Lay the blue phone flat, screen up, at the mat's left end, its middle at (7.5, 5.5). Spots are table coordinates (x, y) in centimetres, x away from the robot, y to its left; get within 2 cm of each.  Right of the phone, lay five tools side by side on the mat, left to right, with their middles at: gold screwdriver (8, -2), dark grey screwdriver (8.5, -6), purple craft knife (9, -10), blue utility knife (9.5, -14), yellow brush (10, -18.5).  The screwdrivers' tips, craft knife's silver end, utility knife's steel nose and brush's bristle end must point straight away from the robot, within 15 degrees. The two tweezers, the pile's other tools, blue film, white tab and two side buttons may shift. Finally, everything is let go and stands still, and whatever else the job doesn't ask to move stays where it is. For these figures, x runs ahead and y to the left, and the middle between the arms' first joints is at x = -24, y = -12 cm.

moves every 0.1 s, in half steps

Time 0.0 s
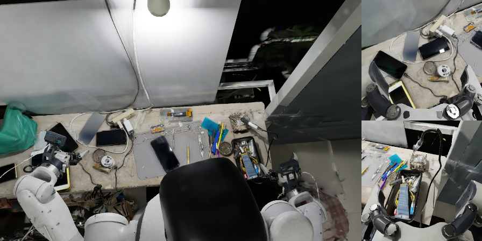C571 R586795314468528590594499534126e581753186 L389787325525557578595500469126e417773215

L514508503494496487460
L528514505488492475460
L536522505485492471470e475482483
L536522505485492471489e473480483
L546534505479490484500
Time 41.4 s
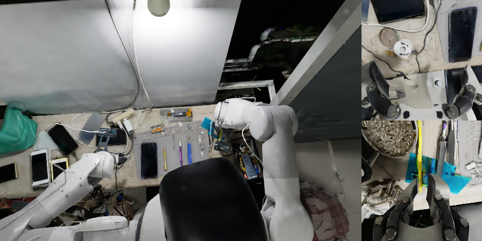C571 R540841351500600500403500523015e560708319 L424809316502594535600500494126e375726237

R502526498
R502518500
R502508500502500500485
R502504500502500500485
R502502498500500500494
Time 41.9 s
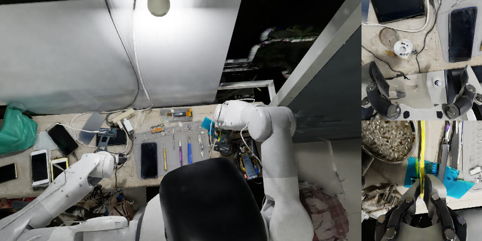C571 R540844351500600501403500523003e560710319 L424809316502594535600500494126e375726237

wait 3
R498498500
R494494501
R489478502e483482495
R483464503e481470492
R484454507
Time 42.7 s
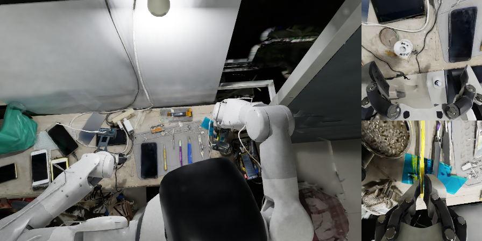C571 R538839352500600500403500523003e558707318 L424809316502594535600500494126e375726237

R482448507
R485466503
R492486500
R498500498
R498498500
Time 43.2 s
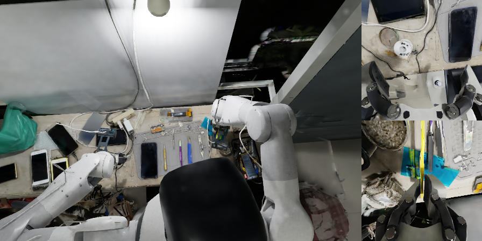C571 R536834352500600500403500523003e557702317 L424809316502594535600500494126e375726237

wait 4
R474496485500494500498
R453492469500488500498
R439496458498482500498
R439498458498480500498
R446500463500482500498
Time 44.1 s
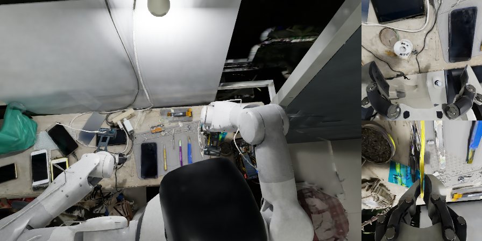C571 R526833345500600500401500512003e551701316 L424809316502594535600500494126e375726237

R448508464500484500498
R450516464500484500498
R452518464500484500498
R470512476500488500498e497516504
R479518484500488500498e503522507
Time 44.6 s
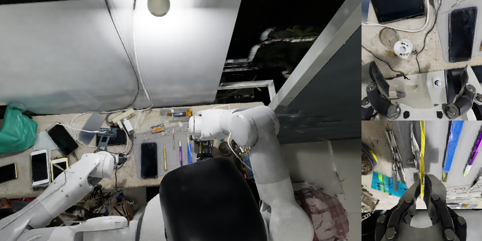C571 R514836337500600501400500498003e545703315 L424809316502594535600500494126e375726237

R482524488498490502498
R482524488500490502498
R487518493500492500498
R491516494500492500498
R494512499
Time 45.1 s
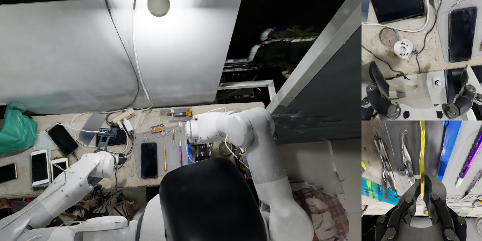C571 R511840335500600500400500491003e544707315 L424809316502594535600500494126e375726237

R498512500500494500498
R500512502500492500498
R500514500500492500498e507516505
R500514500500494498498e509516506
R498510500
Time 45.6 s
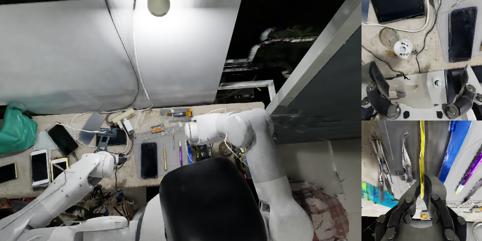C571 R511843334500600500401500485003e544710316 L424809316502594535600500494126e375726237

R498504502500498502514
R500500502502498502512
R502500502500500500509
hold
hold
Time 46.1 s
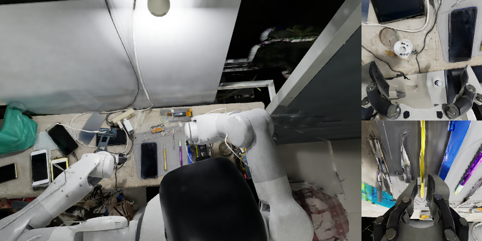C571 R510843335500600500401500484014e544711316 L424809316502594535600500494126e375726237

hold
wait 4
R502486500500508500500
R502474500500514500500
R513456509500522500500
R524444515500528500500
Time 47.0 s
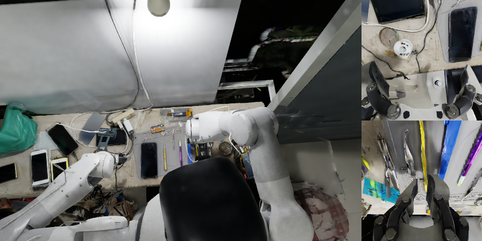C571 R512838336500600500400500497014e547707316 L424809316502594535600500494126e375726237

R543458529502526500500
R551476532502522502500
R552490528500520500500
R532494516500512500500
R524498515500506500500
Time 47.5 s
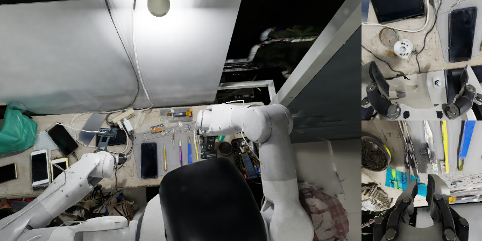C571 R522833342500600500401500512014e555702317 L424809316502594535600500494126e375726237

R526500515500506500500
R529500518500506500500
R522500514e498496498
R518500514500504500500e492494498
R514500511
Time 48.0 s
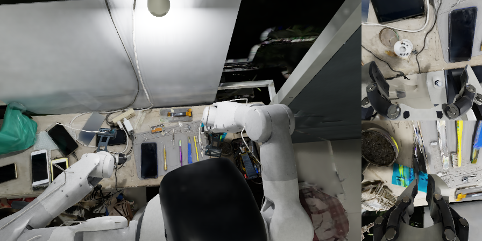C571 R528834345500600500401500516014e556702317 L424809316502594535600500494126e375726237

R513500509500504500500
R511498508
R511500508
R511500508502504500500
R507500505
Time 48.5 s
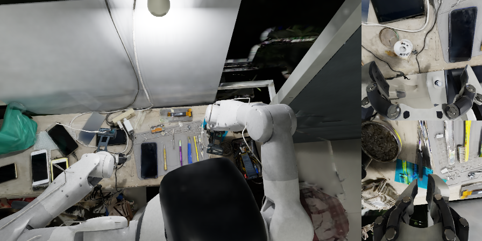C571 R530834347500600500402500518014e557702317 L424809316502594535600500494126e375726237

Re490496498
Re488496498
hold
hold
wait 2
R500524502
